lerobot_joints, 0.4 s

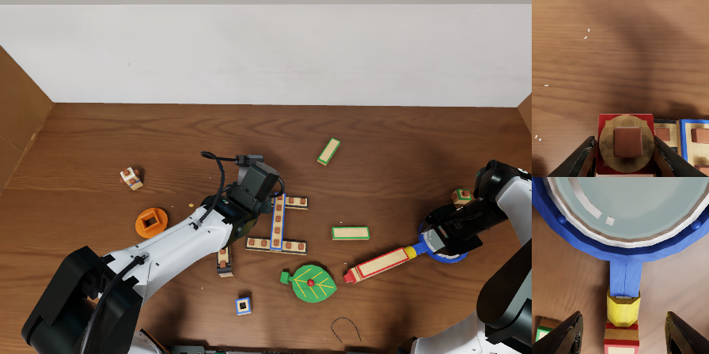R joints -27 107 75 -68 -9 38, 272 -368 70, -7 22 -97, -92 -40 -2, 48. L joints -36 97 59 -15 -21 -26, 385 63 103, 67 -1 -74, -2 -100 -1, 31. Camera 54 4 754, 49 3 -87, 3 -100 -2
{"right_j1.pos": -27.1, "right_j2.pos": 106.8, "right_j3.pos": 75.1, "right_j4.pos": -68.2, "right_j5.pos": -9.1, "right_j6.pos": 37.6, "right_grip.pos": 53, "left_j1.pos": -35.8, "left_j2.pos": 97.5, "left_j3.pos": 59.0, "left_j4.pos": -14.6, "left_j5.pos": -21.5, "left_j6.pos": -26.0, "left_grip.pos": 34}

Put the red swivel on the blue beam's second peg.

{"right_j1.pos": -27.1, "right_j2.pos": 106.8, "right_j3.pos": 75.1, "right_j4.pos": -68.2, "right_j5.pos": -9.1, "right_j6.pos": 37.6, "right_grip.pos": 54, "left_j1.pos": -52.7, "left_j2.pos": 93.1, "left_j3.pos": 51.0, "left_j4.pos": -16.0, "left_j5.pos": -30.8, "left_j6.pos": -39.3, "left_grip.pos": 0}
